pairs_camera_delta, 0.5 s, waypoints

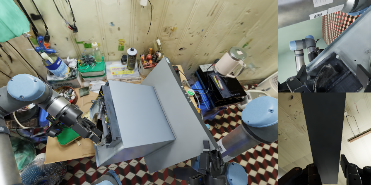R 280 202 564, -2 -96 28, -80 -16 -58, 40. L -152 179 555, 76 64 10, -17 4 98, 88. Camera 979, 9 -48 -87

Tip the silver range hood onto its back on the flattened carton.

R: position x=-2 y=+21 z=+4 rotation rx=+2.8 ry=-0.6 rz=-0.5 grip=-40 | L: position x=+2 y=+10 z=+2 rotation rx=+1.8 ry=+1.2 rz=+0.7 grip=-1
